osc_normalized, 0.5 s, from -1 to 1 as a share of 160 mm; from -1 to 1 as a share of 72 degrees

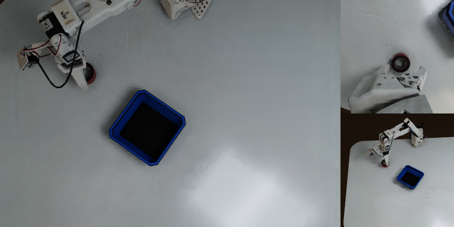R 125 -217 44, -1 -1 -100, 98 18 -1, 59. Camera 350 -40 688, -18 -1 -98, 7 100 -3

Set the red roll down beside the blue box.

[-0.008, -0.005, -0.117, -0.006, -0.003, -0.008, -0.03]
